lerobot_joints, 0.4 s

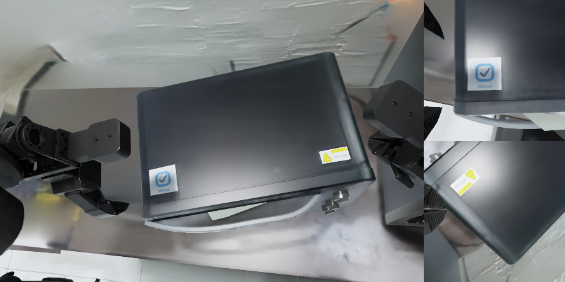R joints 105 -153 -100 -119 -128 61 -73, 351 40 331, 40 28 -87, 82 -53 21, 0. L joints 104 71 91 -119 16 15 -67, 279 471 306, 4 -22 -97, -98 -18 0, 84. Camera 153 196 883, 33 19 -92, 8 -98 -18
{"right_j1.pos": 104.8, "right_j2.pos": -152.9, "right_j3.pos": -100.4, "right_j4.pos": -119.3, "right_j5.pos": -128.3, "right_j6.pos": 60.5, "right_j7.pos": -73.2, "right_grip.pos": 0, "left_j1.pos": 104.3, "left_j2.pos": 70.5, "left_j3.pos": 91.2, "left_j4.pos": -119.2, "left_j5.pos": 15.8, "left_j6.pos": 15.2, "left_j7.pos": -67.3, "left_grip.pos": 89}

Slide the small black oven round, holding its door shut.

{"right_j1.pos": 107.2, "right_j2.pos": -150.4, "right_j3.pos": -95.3, "right_j4.pos": -127.2, "right_j5.pos": -129.8, "right_j6.pos": 45.3, "right_j7.pos": -76.6, "right_grip.pos": 0, "left_j1.pos": 103.9, "left_j2.pos": 81.3, "left_j3.pos": 93.9, "left_j4.pos": -107.1, "left_j5.pos": 10.2, "left_j6.pos": 6.5, "left_j7.pos": -73.3, "left_grip.pos": 87}
